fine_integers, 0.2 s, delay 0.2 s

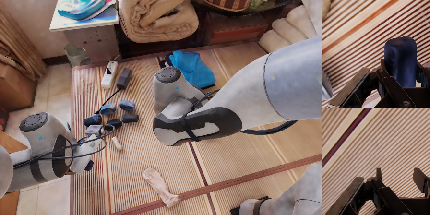R 415 -59 117, 3 -1 -100, -68 73 -3, 55. L 391 312 62, -2 1 -100, -82 58 2, 45. Camera 88 59 794, 54 -16 -83, -29 -96 0
41514,-5898,11745,-11398,29035,-307,5453,39074,31214,6183,14392,-27786,-228,4460

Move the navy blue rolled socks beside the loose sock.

43483,2873,10158,-8978,30107,-14,5446,34985,30520,7177,14131,-28050,4,501
